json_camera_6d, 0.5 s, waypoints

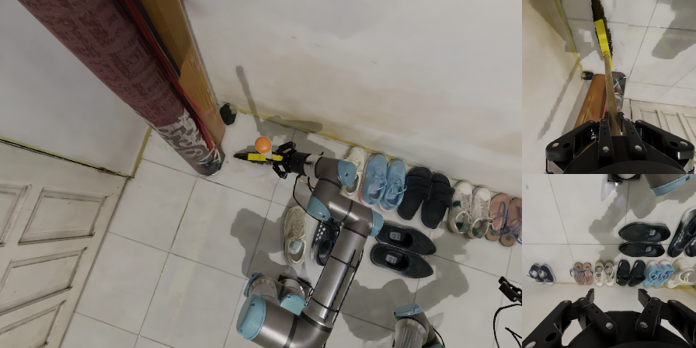R 874 375 1010, 17 -33 93, -95 -30 6, 88. L 36 -64 1082, -73 -20 65, -28 96 -2, 23. Camera 1481, 0 -15 -99
{"right": {"position": [0.874, 0.375, 1.010], "rotation": [-0.261, 0.896, 0.360, -0.951, -0.302, 0.064], "gripper": 0.088}, "left": {"position": [0.036, -0.064, 1.082], "rotation": [0.617, 0.201, 0.761, -0.283, 0.959, -0.023], "gripper": 0.023}}

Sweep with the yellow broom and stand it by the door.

{"right": {"position": [0.874, 0.375, 1.010], "rotation": [-0.260, 0.896, 0.360, -0.951, -0.302, 0.064], "gripper": 0.088}, "left": {"position": [-0.043, 0.068, 1.064], "rotation": [0.619, 0.202, 0.759, -0.282, 0.959, -0.025], "gripper": 0.000}}
